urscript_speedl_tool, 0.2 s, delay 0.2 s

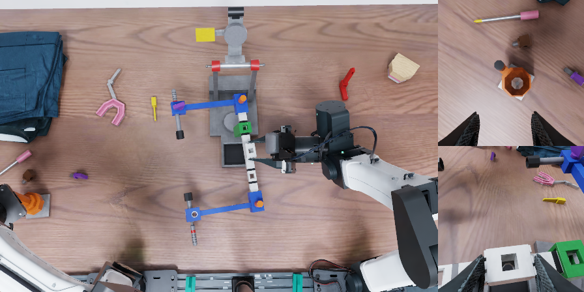R 76 782 266, -94 32 9, 0 -27 96, 36. L -425 709 130, -33 87 36, 81 6 58, 38. Camera 891, 0 94 33, 100 0 0

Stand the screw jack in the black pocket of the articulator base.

speedl(in_tool([0.042, -0.010, 0.008, 0.03, 0.06, -0.17]), a=5) # right
rq_move(255) # right
speedl(in_tool([-0.012, -0.016, -0.005, 0.02, -0.04, -0.05]), a=5) # left
rq_move(146) # left
